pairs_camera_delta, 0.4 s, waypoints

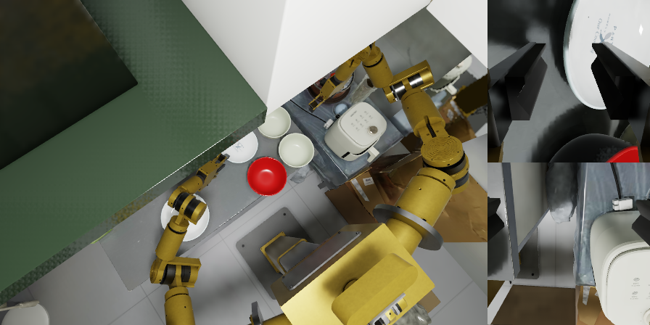R 323 -245 1214, -5 22 97, 79 -59 17, 91. L -82 -7 1217, 34 -31 89, 45 -78 -44, 34. Camera 1244, 0 -23 -97

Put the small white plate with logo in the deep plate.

R: position x=+0 y=+0 z=+0 rotation rx=-0.1 ry=+0.0 rz=-0.1 | L: position x=+12 y=-8 z=+29 rotation rx=-0.7 ry=-0.3 rz=+0.6 grip=-34
